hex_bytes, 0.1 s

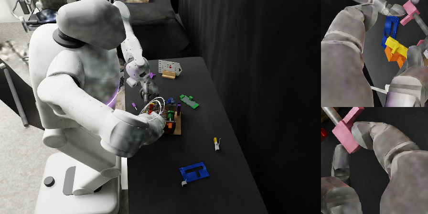R -24 962 719, 42 58 70, 84 -53 -6, 12, tips -41 -84 194, -41 -104 195, -24 -78 97, -5 -82 91, 16 -87 80. L -56 880 828, -16 42 -90, 53 80 28, 48, tips -50 67 199, -48 124 199, -25 77 99, -5 79 94, 14 83 85. Camera 1058, 0 73 69, 100 0 0

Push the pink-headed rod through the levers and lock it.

8087FE80A800800800FFF80080080080080080080080080080080080080080080080080080080080080079D800800800800800800800800800800800800800800800
